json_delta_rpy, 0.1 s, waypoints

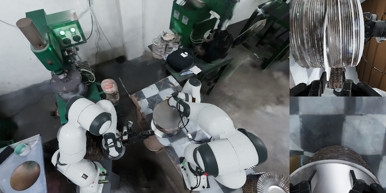R 368 -291 149, -1 7 -100, -90 -43 -2, 65. L 220 -82 100, 16 -99 0, 1 1 100, 33. Camera -123 -8 1211, 51 -3 -86, -6 -100 0

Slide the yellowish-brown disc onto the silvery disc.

{"right": {"position": {"x": -12.4, "y": -1.4, "z": -19.5}, "rotation": {"roll": 0.4, "pitch": 1.2, "yaw": 1.2}, "grip": 0.72}, "left": {"position": {"x": 4.8, "y": -29.5, "z": -16.2}, "rotation": {"roll": 0.4, "pitch": -0.5, "yaw": -0.1}, "grip": 0.38}}
